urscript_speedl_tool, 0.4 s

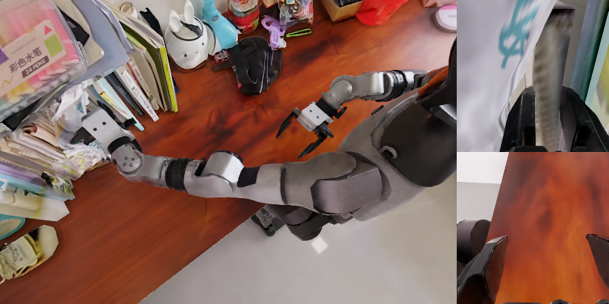R 149 639 228, -60 60 -54, -66 1 75, 67. L -290 535 276, -59 6 80, 80 0 59, 18. Camera 701, 0 95 31, 100 0 0

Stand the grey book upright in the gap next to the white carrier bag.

speedl(in_tool([0.000, 0.000, 0.000, 0.00, 0.00, 0.00]), a=5) # right
rq_move(48) # right
speedl(in_tool([0.015, -0.007, -0.015, 0.02, 0.06, 0.01]), a=5) # left
rq_move(150) # left
